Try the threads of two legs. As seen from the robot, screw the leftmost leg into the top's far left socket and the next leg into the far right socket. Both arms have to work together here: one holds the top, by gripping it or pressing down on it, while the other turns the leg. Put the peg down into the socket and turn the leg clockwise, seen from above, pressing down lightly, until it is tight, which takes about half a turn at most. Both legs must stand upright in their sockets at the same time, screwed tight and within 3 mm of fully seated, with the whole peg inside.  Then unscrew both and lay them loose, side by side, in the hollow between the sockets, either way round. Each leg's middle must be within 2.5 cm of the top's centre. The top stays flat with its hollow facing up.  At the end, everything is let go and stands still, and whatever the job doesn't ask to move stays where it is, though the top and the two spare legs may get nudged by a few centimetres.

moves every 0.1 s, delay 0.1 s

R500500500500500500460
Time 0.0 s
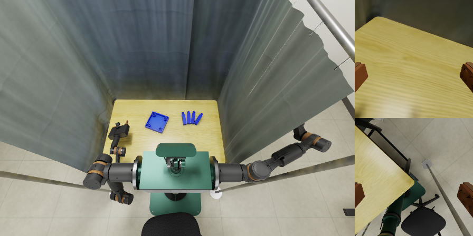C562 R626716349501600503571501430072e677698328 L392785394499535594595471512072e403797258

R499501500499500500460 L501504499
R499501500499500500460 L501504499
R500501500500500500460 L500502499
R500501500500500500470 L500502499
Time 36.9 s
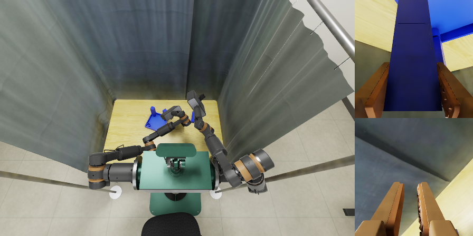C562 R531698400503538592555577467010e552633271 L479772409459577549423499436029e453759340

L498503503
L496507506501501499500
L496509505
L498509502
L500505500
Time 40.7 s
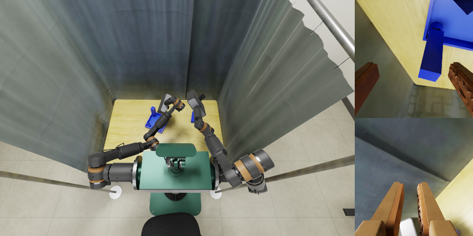C562 R531698400503538592555577467010e552633271 L467769421462586534475526407054e457749343

L491498507502476484500
L491501504501475484500
L492500502501474485500
L491502500499474486500
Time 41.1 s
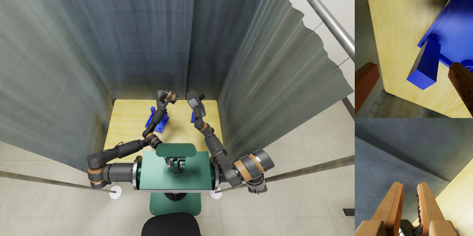C562 R531698400503538592555577467010e552633271 L462769423473593524520530407054e456745347

L490501499499474487500
L489501499498473488500
L489502498497473489500e491494509
L488502497496472489500e490496509
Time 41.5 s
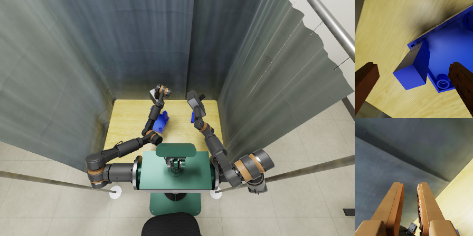C562 R531698400503538592555577467010e552633271 L459770423485598514561520423054e456740349

L487502497496474491500
L488501496496475491500
L490501496496479493500
L492500497496483495500
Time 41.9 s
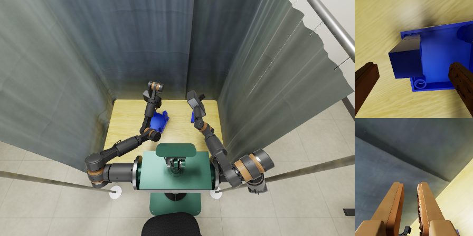C562 R531698400503538592555577467010e552633271 L454772421496600504588505453054e453738351

L496499499498491497500
hold
hold
hold
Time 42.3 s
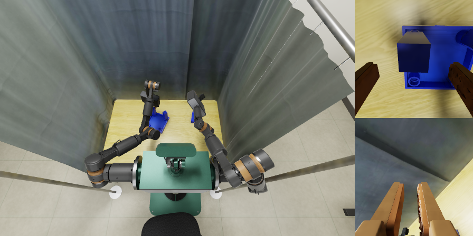C562 R531698400503538592555577467010e552633271 L452772421499600501593501464054e452737352

R500500500499499499500e501499500
R499503500e501499502
R497506501498498497500e499500504
R495510502496496495500e498500506
R494512502496496494500e498500509
